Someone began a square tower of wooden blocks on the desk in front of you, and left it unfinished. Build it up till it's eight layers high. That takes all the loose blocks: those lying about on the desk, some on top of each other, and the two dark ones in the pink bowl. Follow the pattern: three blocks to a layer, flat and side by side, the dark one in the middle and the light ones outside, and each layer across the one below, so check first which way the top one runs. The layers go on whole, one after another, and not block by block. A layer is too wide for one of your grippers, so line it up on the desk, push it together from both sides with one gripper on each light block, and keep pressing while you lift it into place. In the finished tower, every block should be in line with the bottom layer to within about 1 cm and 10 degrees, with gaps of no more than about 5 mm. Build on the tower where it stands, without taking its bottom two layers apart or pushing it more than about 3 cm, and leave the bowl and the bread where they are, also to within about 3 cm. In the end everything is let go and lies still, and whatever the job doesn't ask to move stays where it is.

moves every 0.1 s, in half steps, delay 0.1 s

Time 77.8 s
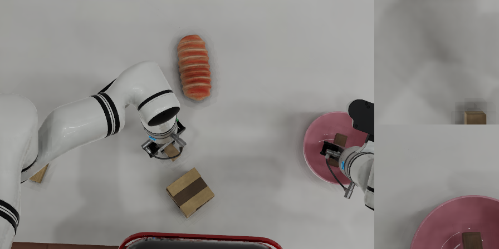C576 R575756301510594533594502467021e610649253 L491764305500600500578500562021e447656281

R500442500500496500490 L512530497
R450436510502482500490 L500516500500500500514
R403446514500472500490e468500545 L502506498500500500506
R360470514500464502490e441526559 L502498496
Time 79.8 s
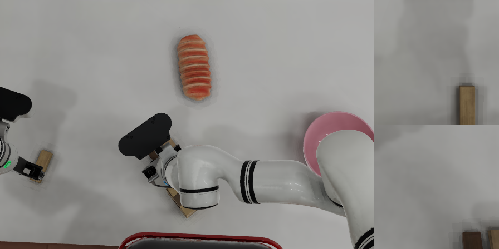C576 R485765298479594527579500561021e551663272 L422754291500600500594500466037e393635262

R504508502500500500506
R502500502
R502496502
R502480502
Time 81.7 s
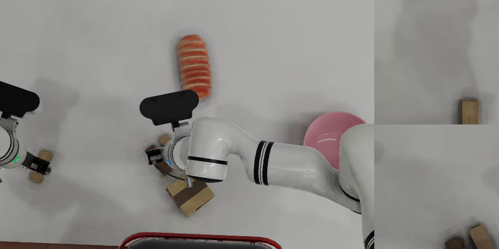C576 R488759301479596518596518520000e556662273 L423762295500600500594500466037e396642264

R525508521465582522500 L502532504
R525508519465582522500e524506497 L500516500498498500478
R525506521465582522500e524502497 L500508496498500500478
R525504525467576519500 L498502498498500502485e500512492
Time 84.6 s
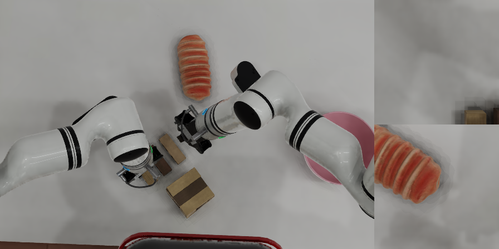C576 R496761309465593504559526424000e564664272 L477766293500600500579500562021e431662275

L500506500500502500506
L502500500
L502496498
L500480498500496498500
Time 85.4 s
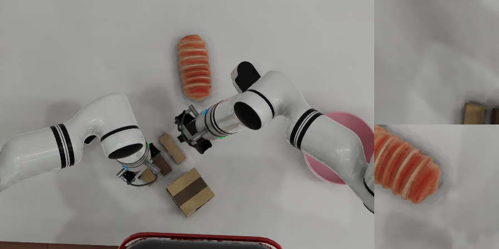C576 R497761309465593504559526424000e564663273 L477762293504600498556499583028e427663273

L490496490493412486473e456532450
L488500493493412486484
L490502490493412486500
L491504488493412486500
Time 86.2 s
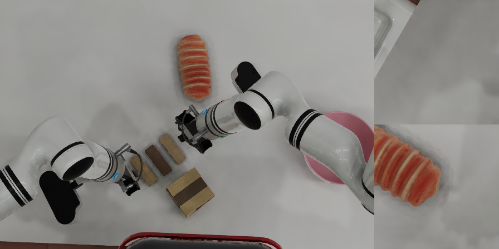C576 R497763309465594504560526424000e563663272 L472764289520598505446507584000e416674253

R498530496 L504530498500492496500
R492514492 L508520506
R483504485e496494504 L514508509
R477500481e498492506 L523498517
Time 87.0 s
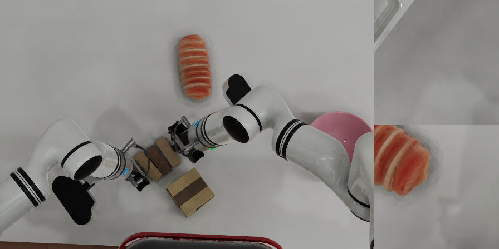C576 R493768305465594504559525423000e559664272 L477769292522597506439509579000e420677253

R494500496 L504500504
R496500498 L504498502
L504498502
R498500498 L504498502
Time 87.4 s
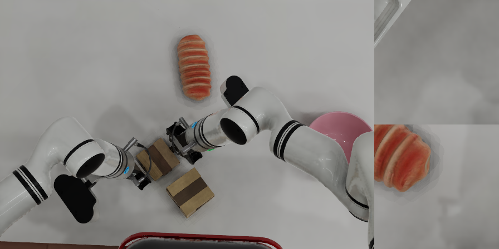C576 R492768305465594504559526423000e559665272 L477769293521597506439509578000e421677253

R498500496 L504498502
R498500498 L504498502
R498500498
hold
R498500496
R498500496
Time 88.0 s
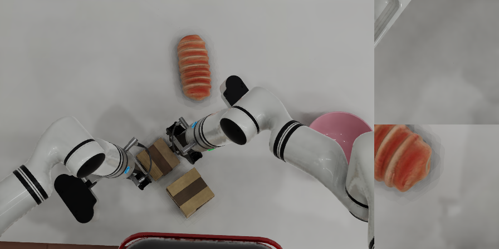C576 R492768305465594504559526424000e559665272 L477769293522597506439509579000e421677254

R498500498
R498500498
hold
R498500498
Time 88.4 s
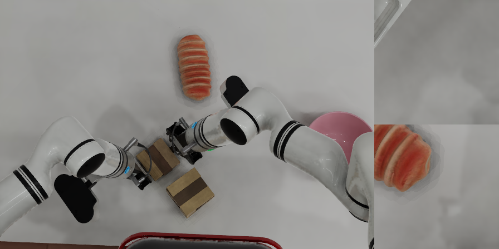C576 R492768305465594504559526424000e559664272 L477769293521597506439509579000e421676254

R496500496 L504500502
R498484496 L504486502
R498470494 L506470500
R500442494 L508440500
R502420492 L508420498
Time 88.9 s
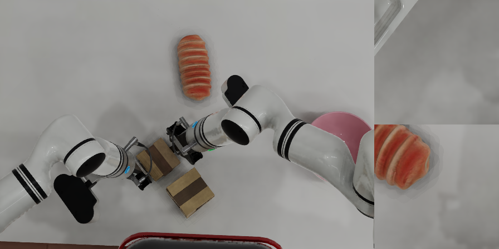C576 R493763304465594504558525422000e563661274 L477763292521598505438509578000e420675255

R504404492 L512404497
R505400488 L514400493
R525418467 L531418473
R542438446 L548440454
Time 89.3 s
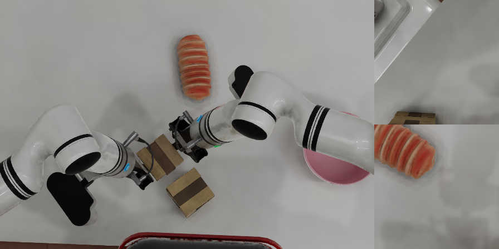C576 R495745301465594505558525423000e573654277 L480745289521598506437509577000e420673258

R555472429 L563472435
R559492425 L567492433
R543508440 L552508446
R526514461 L535514466
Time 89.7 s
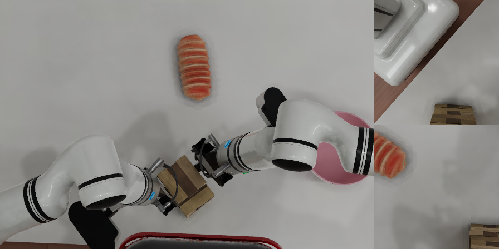C576 R507742288466594504559525423000e585651274 L492743275522598505439509579000e426676258

R507508482 L514510489
R500502492 L506504500e500498504
R494498500 L500500508e496494508
R492498500 L500500508
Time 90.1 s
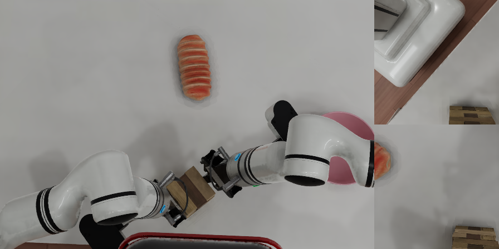C576 R509744286466594504559525424000e588652272 L494744273521598505439509579000e428677257

R494498500 L500500506
R494498500 L500500506
R494498500 L500500508
R494498498 L500500508
R494502500 L500504508
R492506500500502504500 L498510510502502500500
R492510500 L498512508
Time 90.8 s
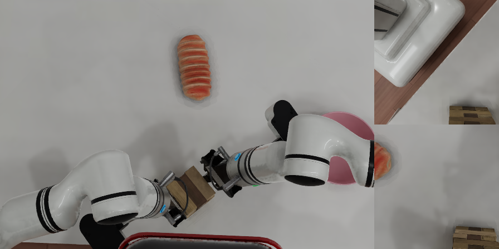C576 R509744286466594504559525423000e588653272 L494744273522598505439509579000e428677258

R492510498 L498512506
R496504502 L496506504e488490509
R500498504 L492502502e484488511
R508496508 L486498497
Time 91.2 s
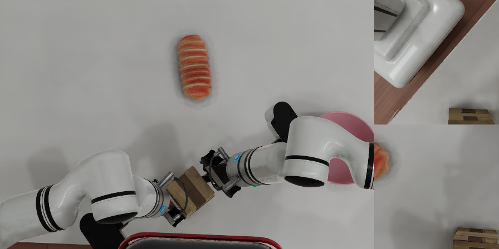C576 R508746286464593504559526423000e589653271 L493746274522597505440509579000e426676258

R515496515 L482496493
R531492529502502498540 L462494502500500502540
R546488540502504498540 L445492514500500504540
R560484553502504498531 L427486527500498504532
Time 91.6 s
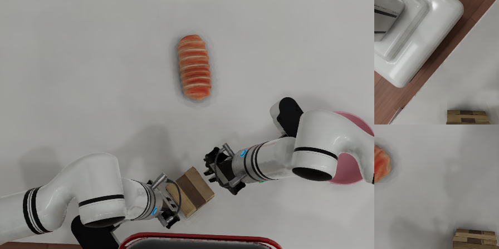C576 R512744289464593503559526424029e592650270 L488744274523597506440509580028e420674258

R569482559502504498511 L419482528500498502512
R565484555 L423486527
R556486546 L435490521
R533492529 L462494512
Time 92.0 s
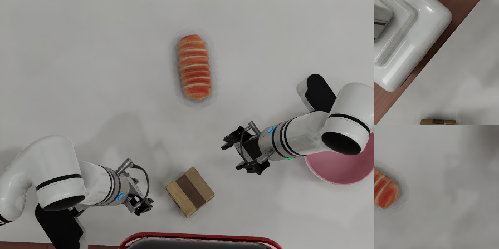C576 R523740297464593504559526424039e597645269 L476740279523597506440509580039e411669256

R519498517 L480500503
R508500506 L492502496
R508502508 L492504498
R508502508 L490504498
R506502506 L490504498
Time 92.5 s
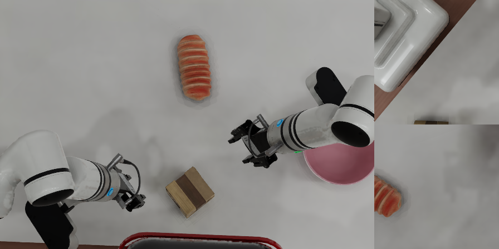C576 R524740298464593504558526423039e598644269 L475740280523597506440509579039e409668256

R504500504 L492504498
L494502498
L496502500
hold
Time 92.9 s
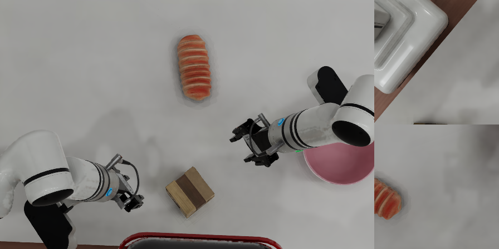C576 R525740299465593505558526423039e598644269 L474740280522597506440509579039e408668256

hold
hold
hold
hold
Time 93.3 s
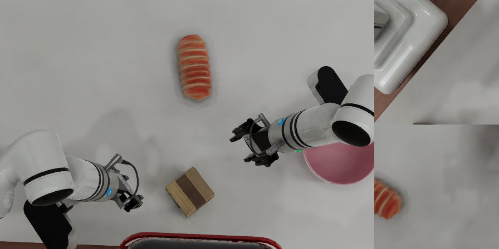C576 R525740299465593505558526423039e598644269 L474740280522597506440509579039e408668256

hold
hold
hold
hold
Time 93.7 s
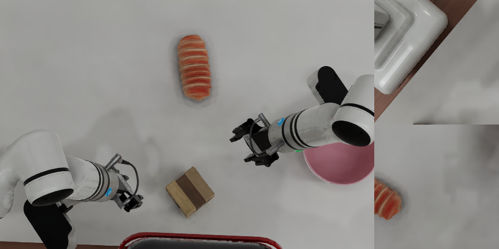C576 R525740299465593505558526423039e598644269 L474740280522597506440509579039e408668256

hold
hold
hold
hold
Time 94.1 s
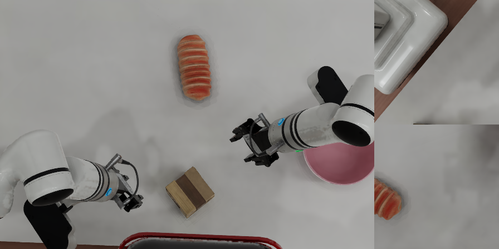C576 R525740299465593505558526423039e598644269 L474740280522597506440509579039e408668256

done
